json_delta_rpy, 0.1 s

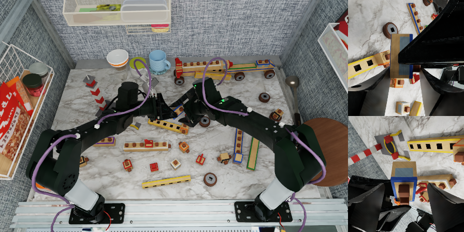R 350 1 152, 50 51 -70, -49 -49 -72, 69. L 340 26 156, 37 -86 -35, -50 -50 70, 43. Camera -117 3 859, 54 1 -84, -1 -100 -2

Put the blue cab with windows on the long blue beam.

{"right": {"grip": 0.82}, "left": {"grip": 0.00}}
